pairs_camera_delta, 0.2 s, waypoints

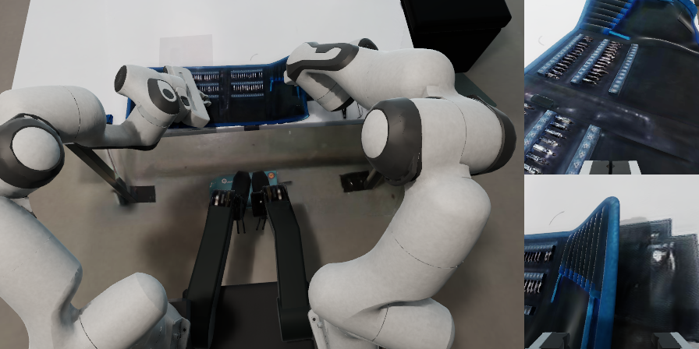R 136 -274 1091, -39 2 92, 92 -5 39, 49. L -173 -228 1116, 63 4 77, 38 86 -35, 2. Camera 983, -1 -37 -93

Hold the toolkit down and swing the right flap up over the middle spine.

R: position x=-7 y=+0 z=+14 rotation rx=-0.1 ry=+0.0 rz=+0.0 grip=+1 | L: position x=+0 y=+2 z=+8 rotation rx=+0.0 ry=-0.1 rz=+0.0 grip=-2
